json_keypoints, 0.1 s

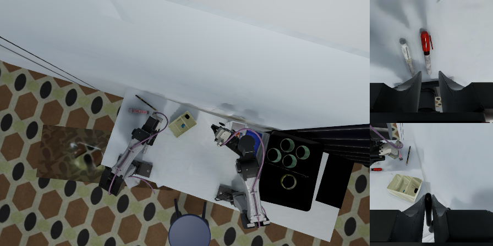R 333 -41 367, 35 89 -29, 93 -29 22, 10. L 181 263 88, 7 -3 -100, -17 -99 2, 28. Camera 251 63 1471, 6 2 -100, 28 -96 -1
{"right": {"points": [290.5, -148.2, 402.1, 318.7, -36.9, 363.9, 346.9, -45.8, 370.7]}, "left": {"points": [172.9, 266.5, 207.8, 176.8, 238.9, 88.6, 184.9, 286.4, 87.6]}}

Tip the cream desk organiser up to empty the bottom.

{"right": {"points": [290.3, -148.1, 402.1, 323.2, -38.4, 364.9, 341.8, -44.3, 369.4]}, "left": {"points": [152.5, 256.3, 222.0, 174.0, 215.3, 108.6, 187.5, 261.7, 104.8]}}
